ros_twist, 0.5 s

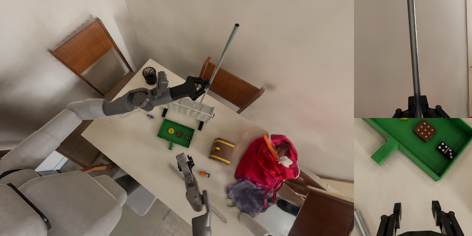R 361 -209 58, 41 44 -80, 84 -52 15, 44. L 614 -107 448, 67 -68 32, -71 -70 0, 9. Camera 353 -161 871, 22 16 -96, 58 -81 0

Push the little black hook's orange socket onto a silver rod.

right_twist: {linear: {x: -0.004, y: -0.048, z: 0.002}, angular: {x: -0.14, y: 0.07, z: 0.33}}
right_gripper: {position: 0.044}
left_twist: {linear: {x: 0.000, y: 0.000, z: 0.000}, angular: {x: 0.00, y: 0.00, z: 0.00}}
left_gripper: {position: 0.000}
